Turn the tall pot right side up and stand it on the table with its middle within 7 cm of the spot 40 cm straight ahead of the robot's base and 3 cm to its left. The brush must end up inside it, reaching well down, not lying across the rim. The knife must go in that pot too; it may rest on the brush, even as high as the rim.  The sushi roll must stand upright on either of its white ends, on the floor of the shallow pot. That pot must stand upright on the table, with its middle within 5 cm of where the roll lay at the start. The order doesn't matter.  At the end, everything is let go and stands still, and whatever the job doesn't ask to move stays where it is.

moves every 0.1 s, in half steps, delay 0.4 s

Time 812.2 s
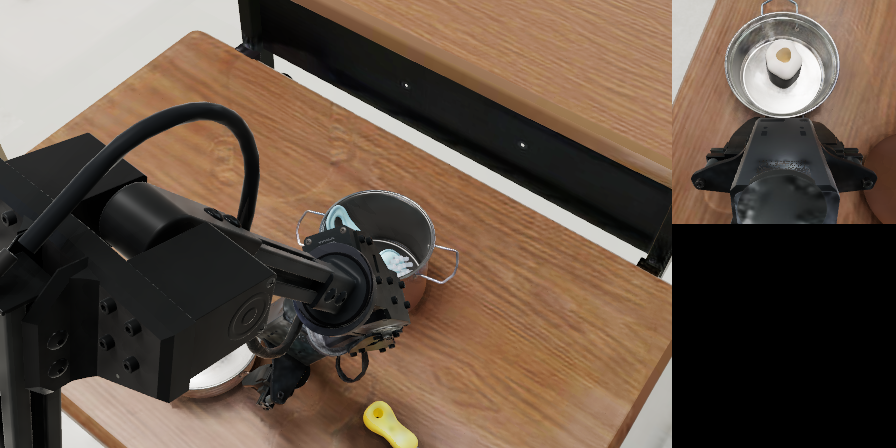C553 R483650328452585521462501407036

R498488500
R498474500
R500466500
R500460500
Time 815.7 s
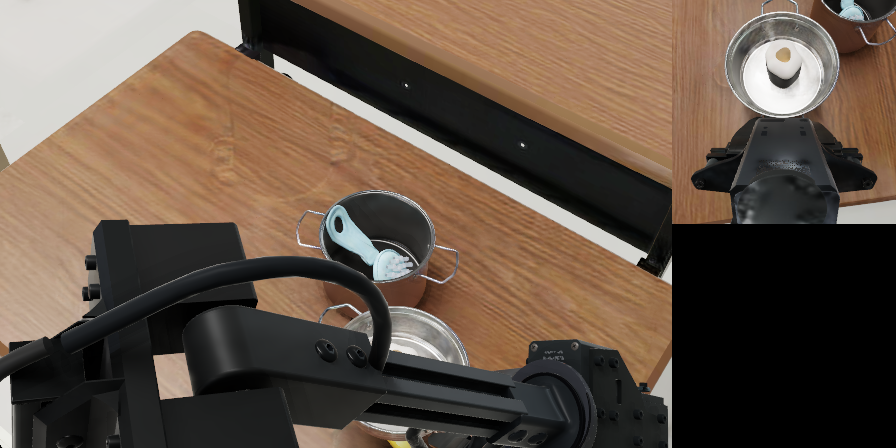C553 R522638308465585539426501432036

R555516519502520500490
R555522537502524502490
R536520532502516500490
R525522535502514500490
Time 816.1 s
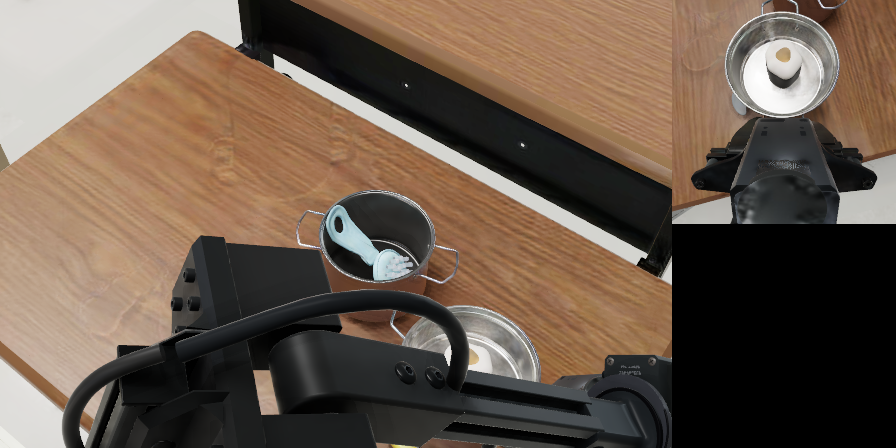C553 R533639308469586541420500440036

R520522546502514500490
R523520549502512498490
R512516533500506500490
R509518523502506498490
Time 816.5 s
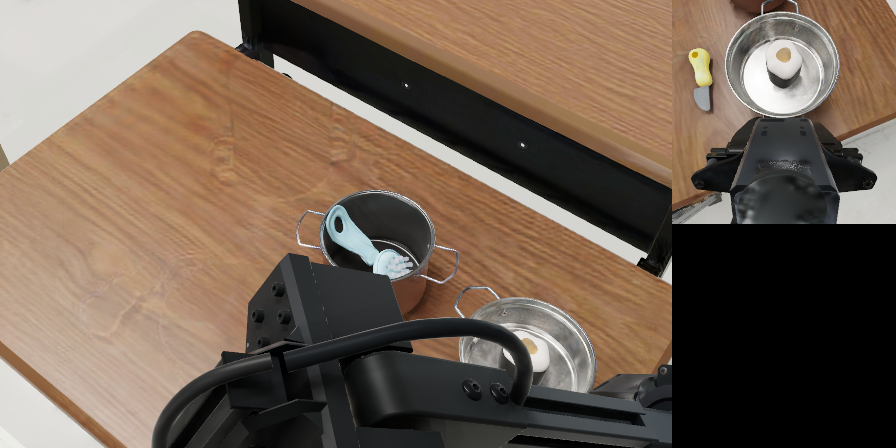C553 R540642312473585546412498452036

R511520519502506498490
R511518519
R508516517
R506514513
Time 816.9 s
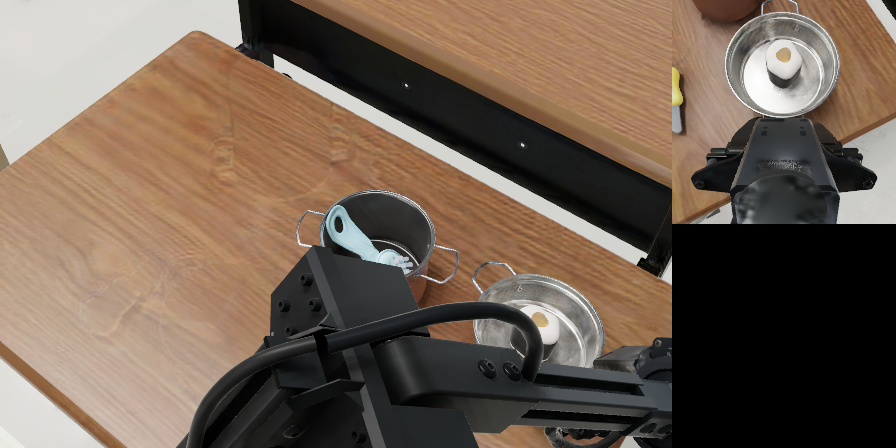C553 R543645318477585547410499457036

R505516509
R503518508
R503518506
R503514506
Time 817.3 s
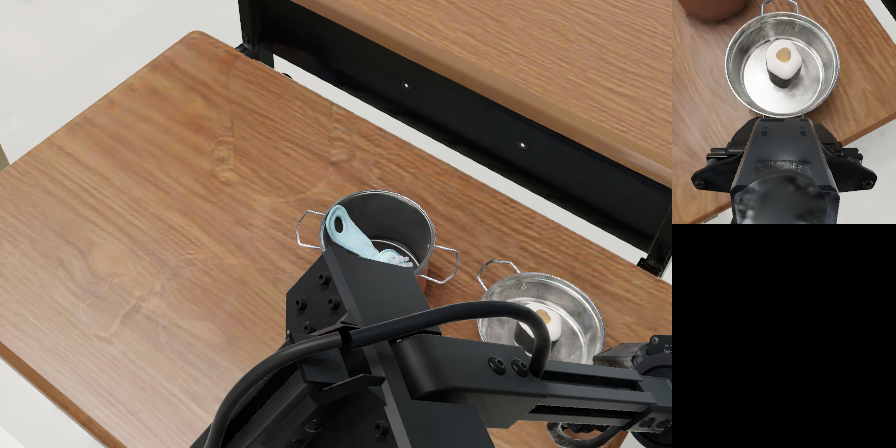C553 R544648320477585547409498458036

R505508505502502498517
R503508504502502498517
R501508504502500500515
R503506504
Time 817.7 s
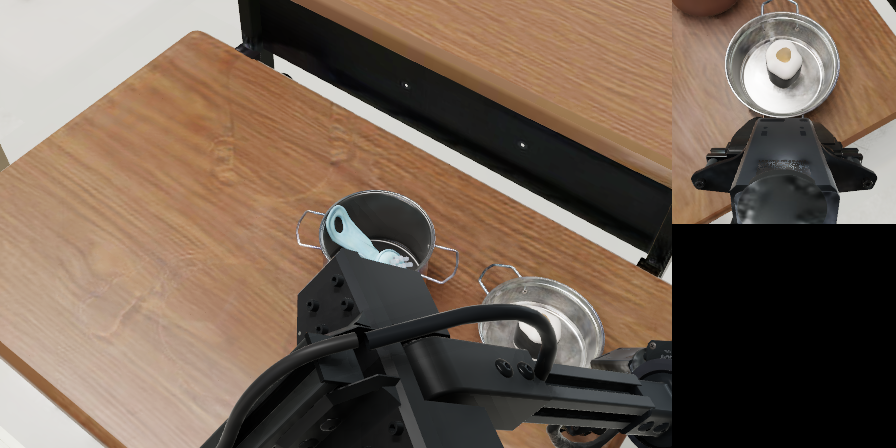C553 R544650320477585547408498460036

R500508502
R500504502
hold
hold
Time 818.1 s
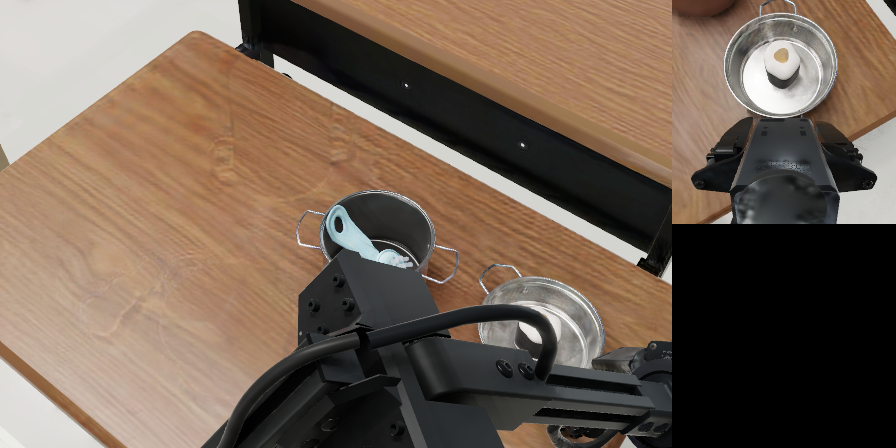C553 R544650321478585548408498460051

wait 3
R508480483
R514458466
R496454466493498495487
R476456473486494488487
R450462484480490486493
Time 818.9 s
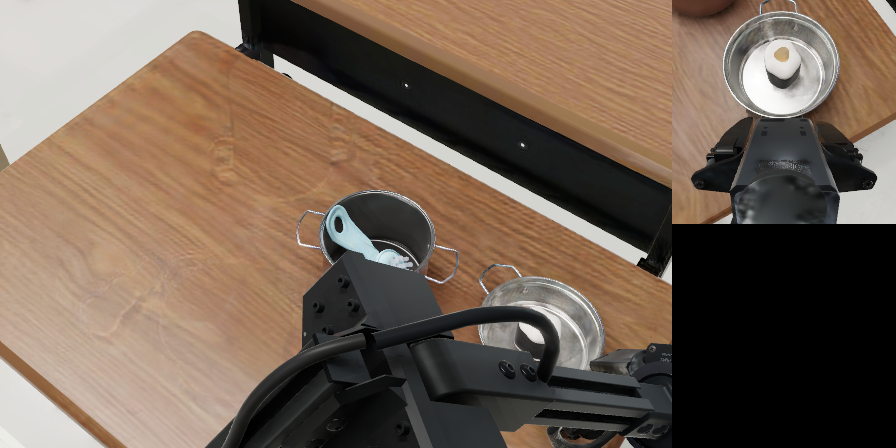C553 R544651321478585548408499460051

R430476491476488487500
R429480499478488489500
R428486503480488486500
R425492498478488487500
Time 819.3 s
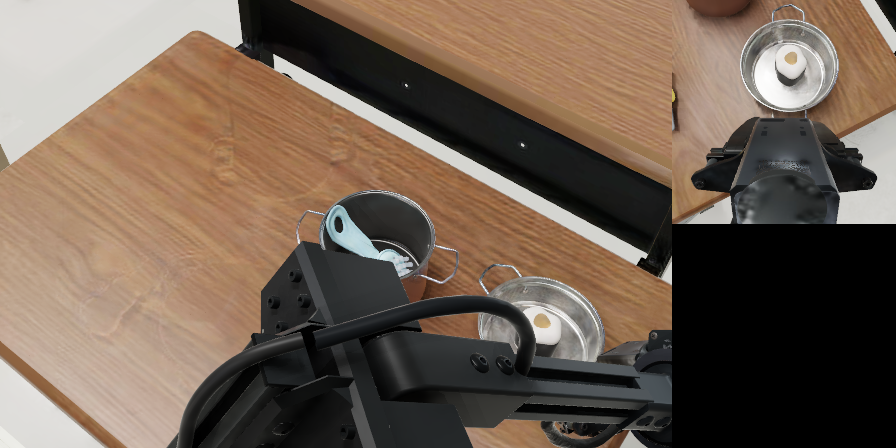C553 R542643316482589542410502456039

R427496497478486489500
R430504501478486487500
R433512499480488486500
R439512500483488490500
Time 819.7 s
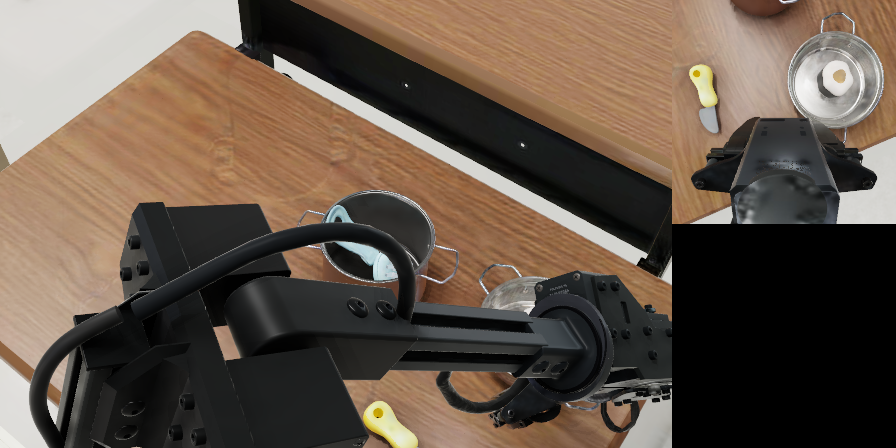C553 R528641316487596527414503449039

R453510498487492494500
R464510499489494493500
R469510496489494495500
R475508497491494495500
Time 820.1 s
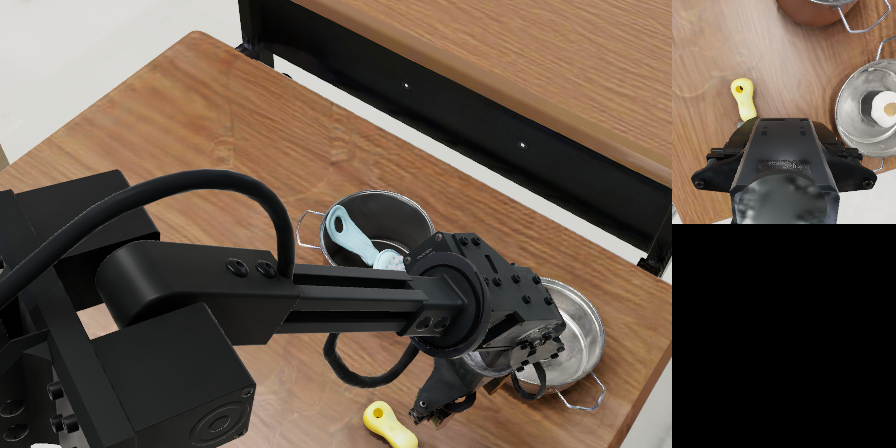C553 R516643316494599513419502442039

R479508495494496497500
R481506494494498497500
R483506496494498497500
R484506498494496497500
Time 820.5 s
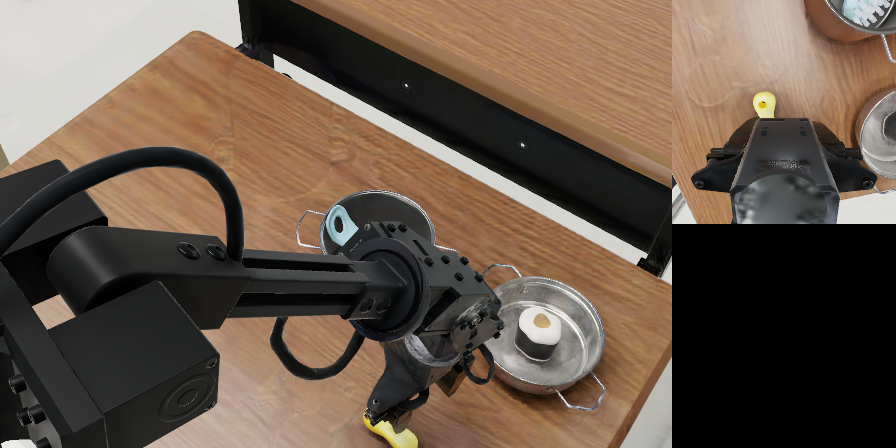C553 R511645317497600506421502438039

R483506496494496497500
R487504496
R493502495
R497500494
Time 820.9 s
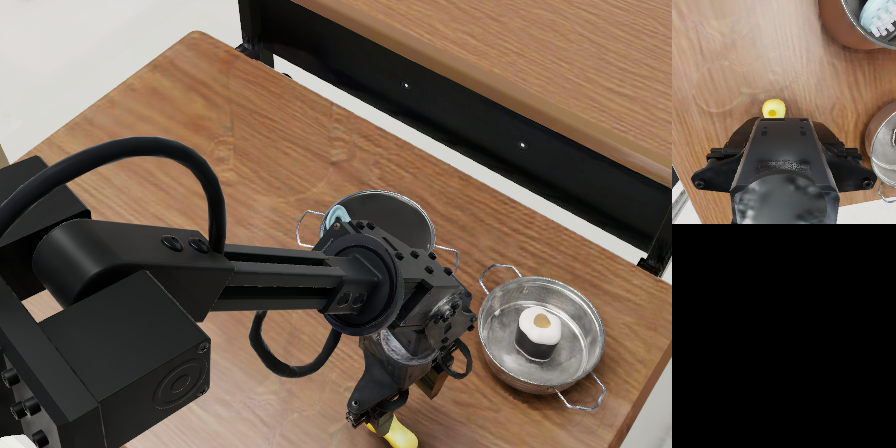C553 R508646317499600503422501437039

R497500494
R497498494
R497500496
hold
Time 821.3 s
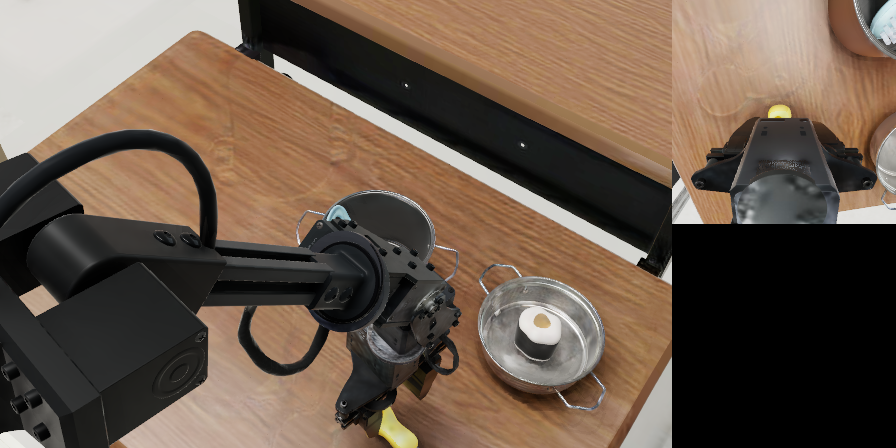C553 R506647317499600502423500436039

hold
hold
hold
R498520498
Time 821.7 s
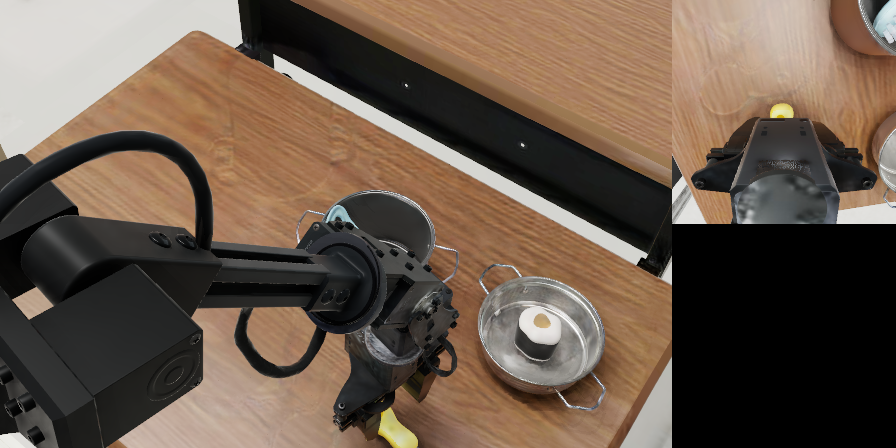C553 R506647316499600501423500436039

R497540496498502500500
R495546495
R495546495
R498526498498500502461
R498512498500500500461
R498504498500500500475
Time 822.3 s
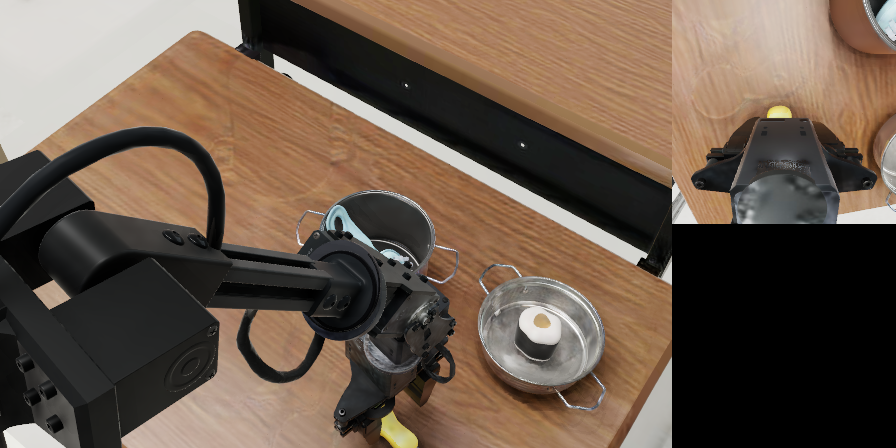C553 R506651316501600502422502437039

R498502500500500500479
R498504500500500502479
R498504500500500502479
R500478498
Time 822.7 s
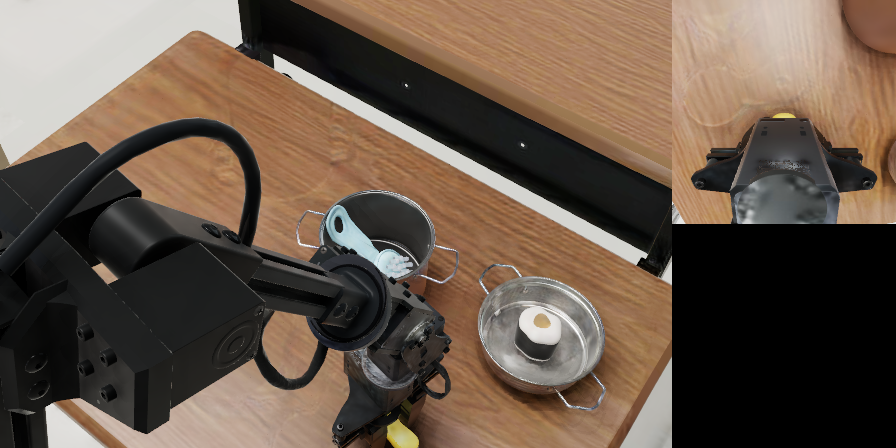C553 R506654316501600501422502437022

R500452498
R500436500
R504430503
R504456503
R507478505
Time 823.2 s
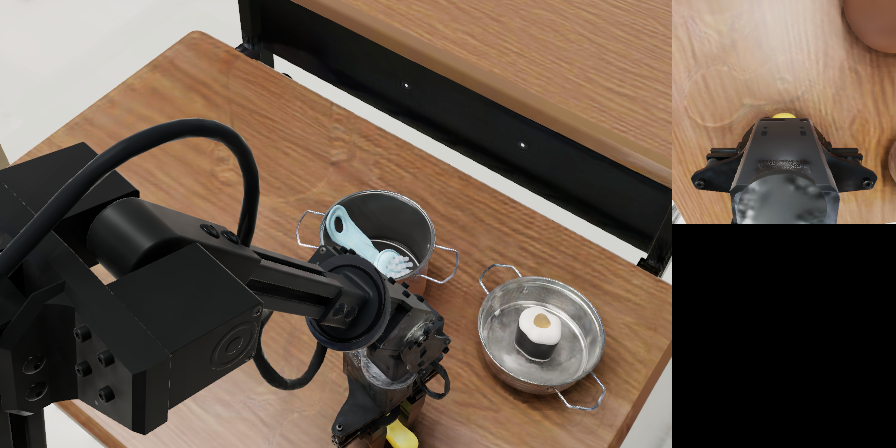C553 R505652315499600500422500437022

R506492501
R504494501
R504494501
R504494501
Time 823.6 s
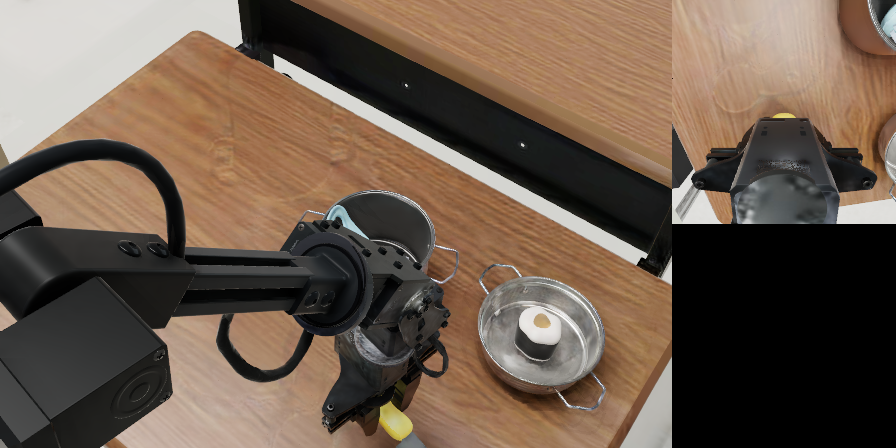C553 R504645315499600500423499437022

R504494501
R502496502
hold
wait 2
R500490514513510504490
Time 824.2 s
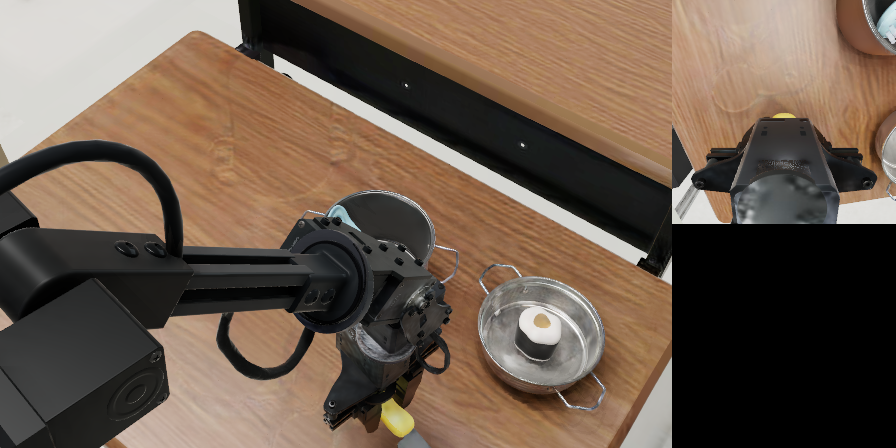C553 R505644315499600501423500437022

R499484526526518511490
R500478534532522512490
R504478534532522512490
R505478536534520512490
R505478536534520512490
R505476536534520512490
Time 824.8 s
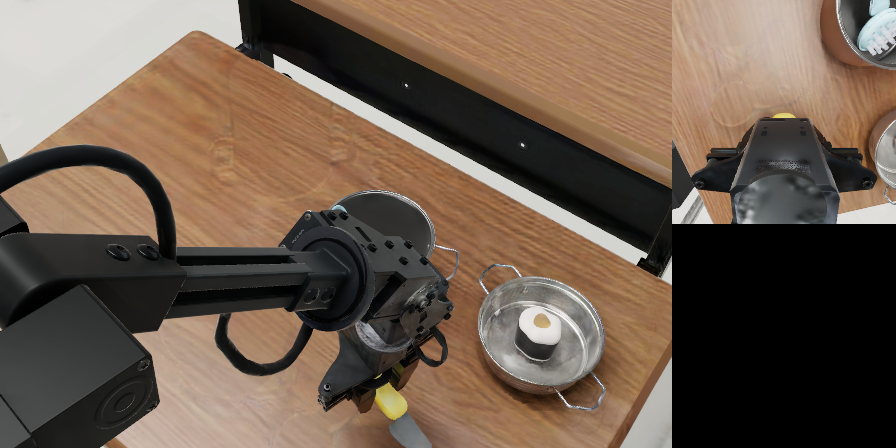C553 R503641320494599513417502444022

R505476536534520512490
R507476537534520512490
R507478535534520512490
R505476536532520510490
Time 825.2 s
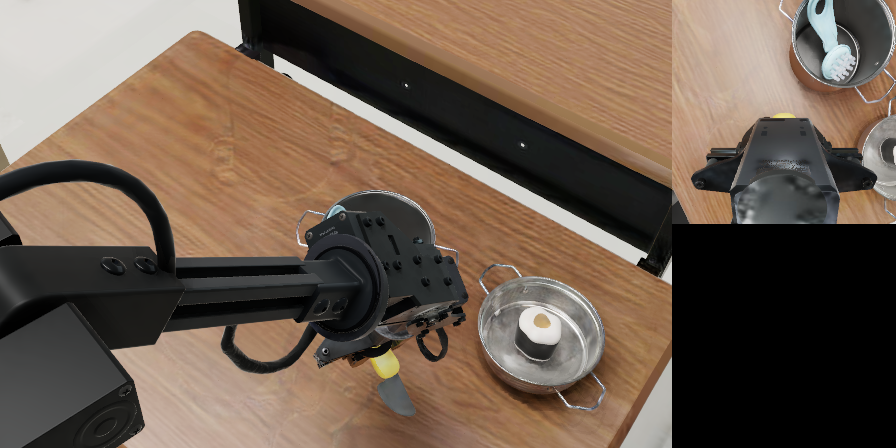C553 R503637328487592537410504457022

R505478536532522510490
R503478538532520512490
R503478540532520512490
R499480540532520512490
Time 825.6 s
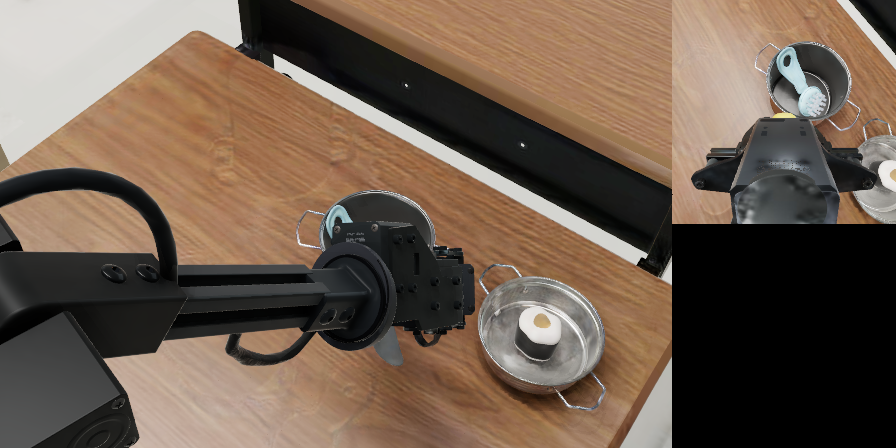C553 R504630336486579560404505471022

R499482540532520510490
R496506533523516509490
R493526525519512510490
R493548507507508507490
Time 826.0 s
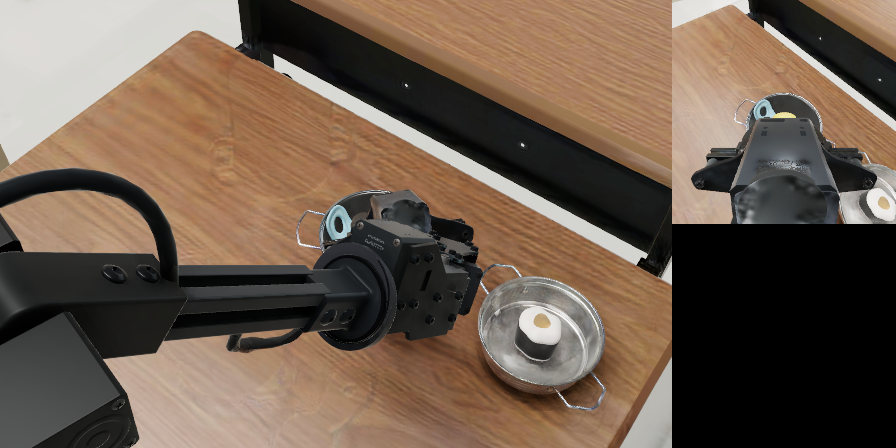C553 R507622345493559581401504488022

R493556495499504506490
R495552493
R495542493
R497536492
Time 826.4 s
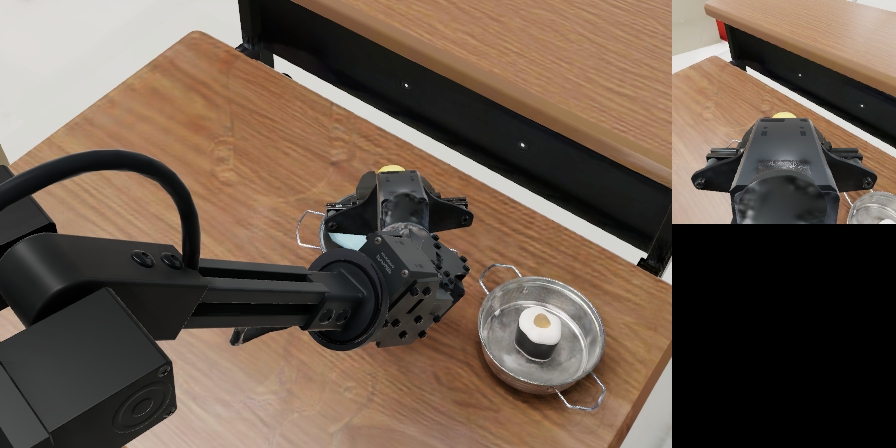C553 R507623350500545589400502498022

R497526494
R497522494
R497522494
R497524492
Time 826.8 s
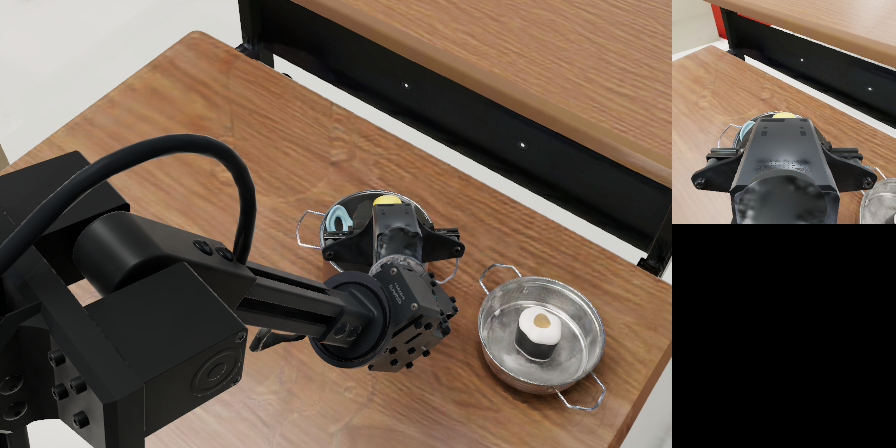C553 R507630350499546589400501498022

R497524492
R497524494
R497518494498500500514
R497512494498500500512
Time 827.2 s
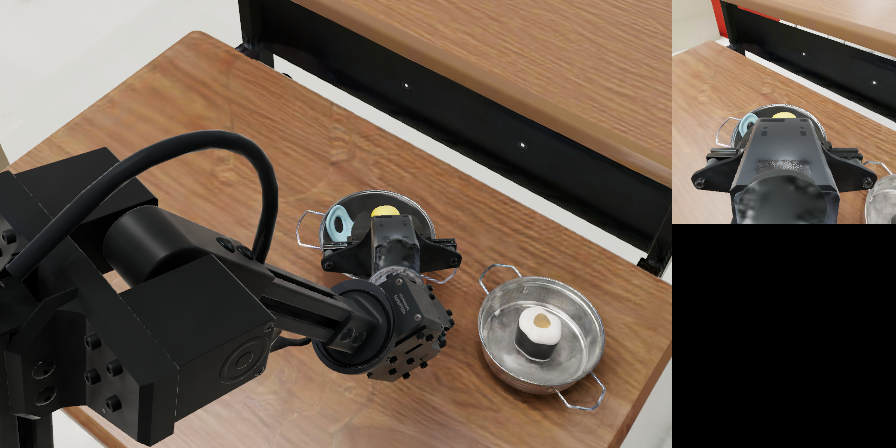C553 R506633350498546589400501498022

R496508497498502502510
R497508496
R497508496
R499506496
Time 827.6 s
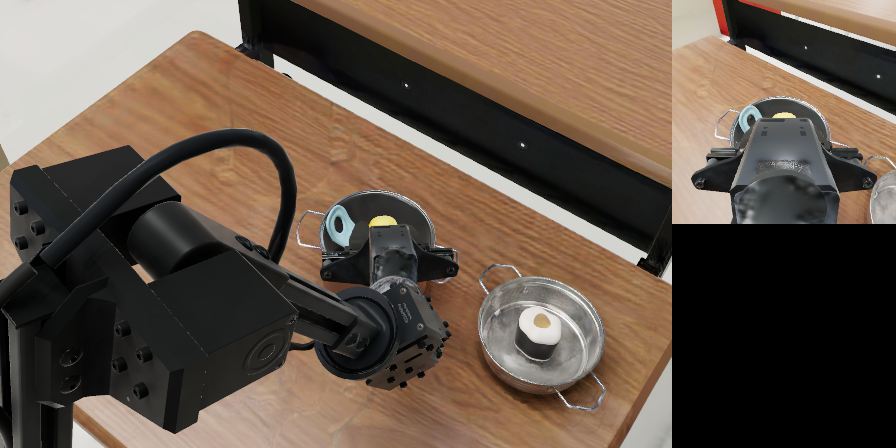C553 R506635350498546589400501497033

R500504498
hold
hold
hold
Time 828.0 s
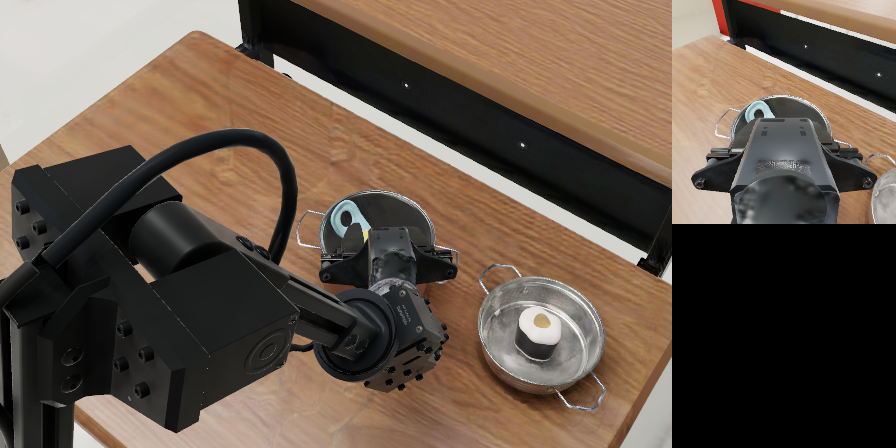C553 R506636349498546589400500498033

hold
hold
R500472500
R498442500
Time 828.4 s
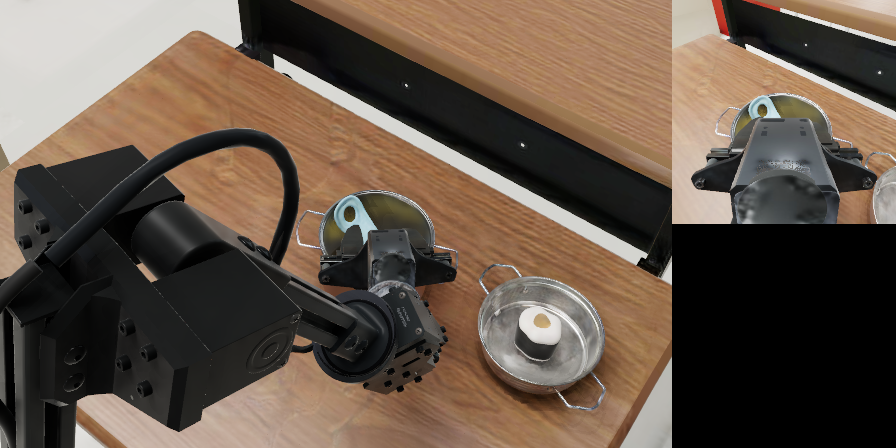C553 R506636349498546589400500498033

R502410502502498498519
R504390501501500496519
R506396501503502494511
R510408503505502491500
R508446501501500494500
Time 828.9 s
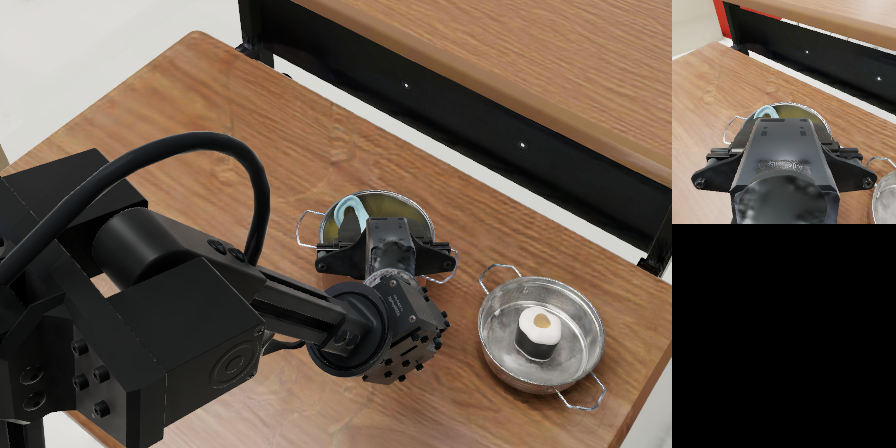C553 R504629349495547588400496497041

R508476501501500494500
R508492501
R506492501
R506494499
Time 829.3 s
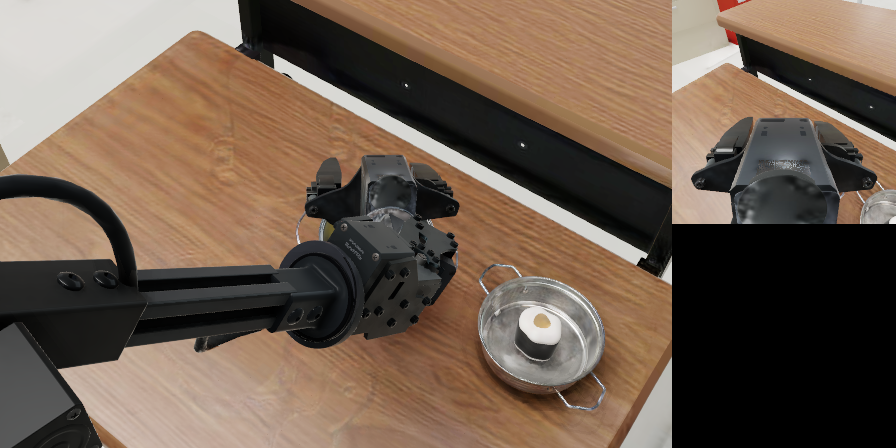C553 R504613349496546588400497496051

R506494499
R504494499
R504496499
hold
hold
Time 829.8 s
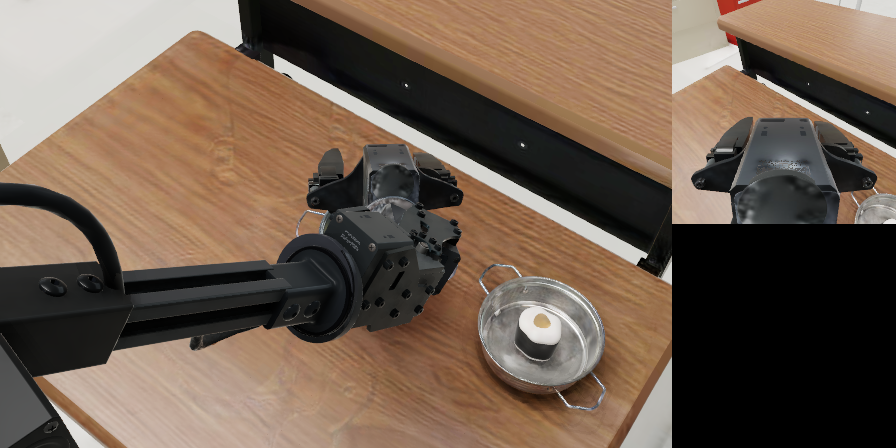C553 R504613349496546588400498497051

hold
hold
hold
hold
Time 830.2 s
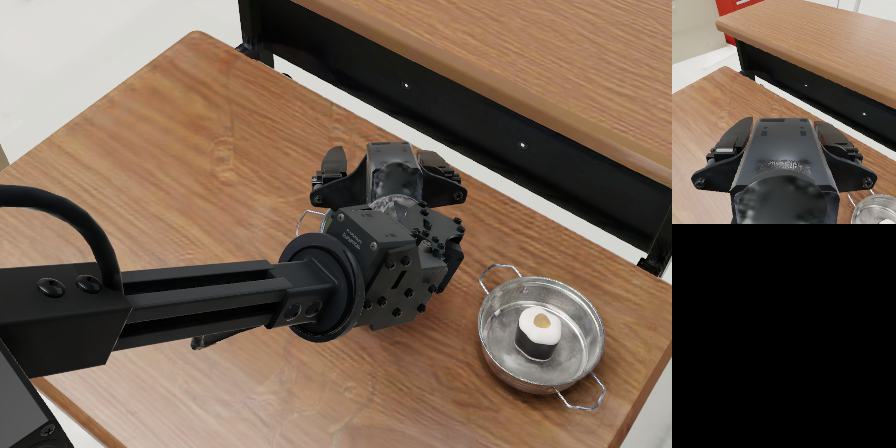C553 R505613349496546589400499497051

hold
hold
hold
hold
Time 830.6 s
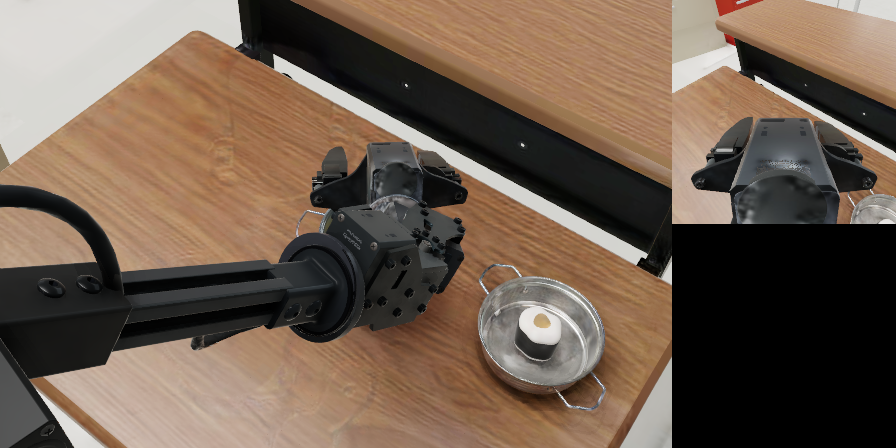C553 R505613349496546589400499497051

hold
hold
hold
hold
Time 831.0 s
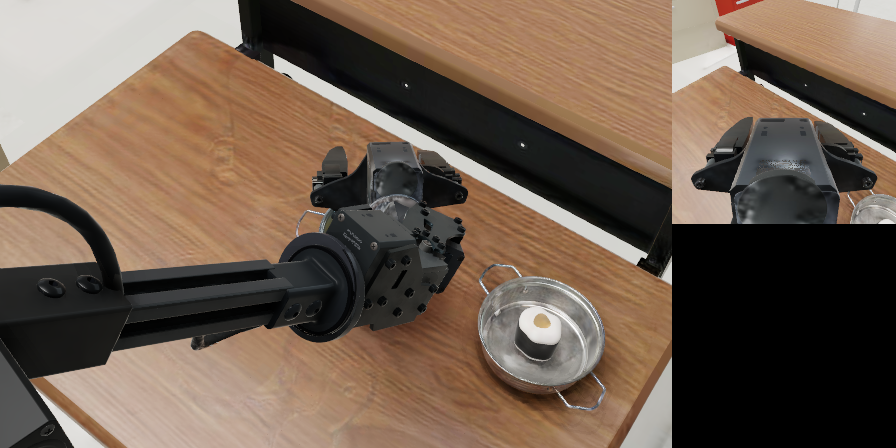C553 R505613349496546589400499497051

done
